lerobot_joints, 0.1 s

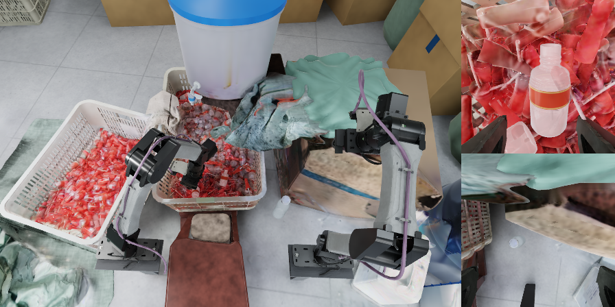R joints -12 75 90 -78 -7 -11, 279 -364 649, 44 2 -90, 2 -100 -2, 90. L joints -34 131 73 -41 -9 -109, 298 157 282, -3 20 -98, 96 -26 -8, 53. Camera -164 -1 1324, 50 0 -86, 3 -100 2
{"right_j1.pos": -11.8, "right_j2.pos": 75.2, "right_j3.pos": 89.5, "right_j4.pos": -78.4, "right_j5.pos": -6.6, "right_j6.pos": -11.4, "right_grip.pos": 100, "left_j1.pos": -33.8, "left_j2.pos": 130.7, "left_j3.pos": 73.3, "left_j4.pos": -40.6, "left_j5.pos": -8.6, "left_j6.pos": -108.8, "left_grip.pos": 59}

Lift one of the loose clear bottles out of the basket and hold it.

{"right_j1.pos": -11.8, "right_j2.pos": 75.2, "right_j3.pos": 89.5, "right_j4.pos": -78.4, "right_j5.pos": -6.6, "right_j6.pos": -11.4, "right_grip.pos": 100, "left_j1.pos": -33.1, "left_j2.pos": 132.4, "left_j3.pos": 75.3, "left_j4.pos": -41.5, "left_j5.pos": -6.9, "left_j6.pos": -108.4, "left_grip.pos": 57}
